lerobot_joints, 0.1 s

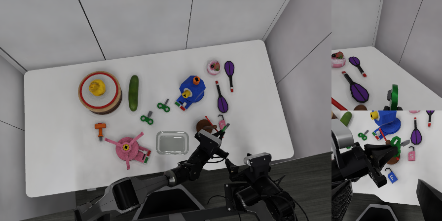R joints 19 22 -39 1 65 15, 130 -262 270, 69 24 -69, 12 -97 -22, 78. L joints -75 124 -85 -59 -29 39, 245 -242 170, 61 -72 -34, -71 -68 18, 6. Camera 65 2 1257, 27 -3 -96, -13 -99 0
{"right_j1.pos": 19.1, "right_j2.pos": 22.1, "right_j3.pos": -38.9, "right_j4.pos": 1.1, "right_j5.pos": 64.7, "right_j6.pos": 15.0, "right_grip.pos": 78, "left_j1.pos": -75.1, "left_j2.pos": 123.9, "left_j3.pos": -84.5, "left_j4.pos": -59.3, "left_j5.pos": -28.6, "left_j6.pos": 39.1, "left_grip.pos": 6}

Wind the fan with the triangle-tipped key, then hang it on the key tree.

{"right_j1.pos": 19.1, "right_j2.pos": 22.1, "right_j3.pos": -38.9, "right_j4.pos": 1.1, "right_j5.pos": 64.7, "right_j6.pos": 15.0, "right_grip.pos": 79, "left_j1.pos": -73.8, "left_j2.pos": 122.5, "left_j3.pos": -83.2, "left_j4.pos": -56.7, "left_j5.pos": -26.9, "left_j6.pos": 37.7, "left_grip.pos": 0}
